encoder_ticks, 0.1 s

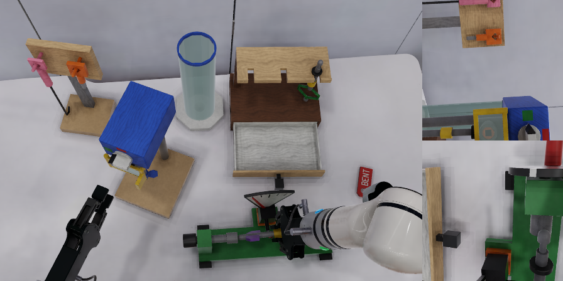R joints 29 96 58 108 46 -81 -33, 292 -104 91, 19 27 -94, -98 -2 -20, 16. L joints -5 -74 -8 -98 108 67 -57, 333 178 256, 89 -46 0, 0 0 100, 29. Camera 133 33 914, 39 -4 -92, -9 -100 0
2380,3138,2707,3281,2571,1131,1667,16,1993,1206,1958,929,3276,2813,1404,29

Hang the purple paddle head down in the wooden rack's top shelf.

2384,3119,2722,3302,2588,1106,1672,0,1993,1206,1958,929,3276,2813,1404,30
